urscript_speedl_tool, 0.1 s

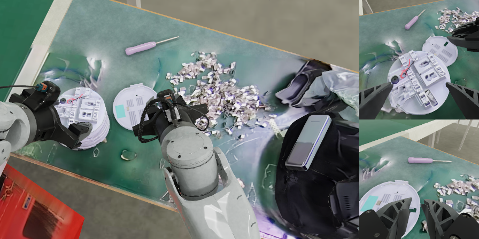R -40 1023 470, -26 57 78, 95 0 32, 21. L -210 958 413, 37 80 47, 80 -1 -60, 77. Camera 1062, 0 92 39, 100 0 0

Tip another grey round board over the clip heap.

speedl(in_tool([-0.029, 0.002, 0.051, 0.00, 0.00, 0.00]), a=5) # right
rq_move(186) # right
speedl(in_tool([0.020, -0.008, -0.131, 0.00, 0.00, 0.00]), a=5) # left
rq_move(0) # left
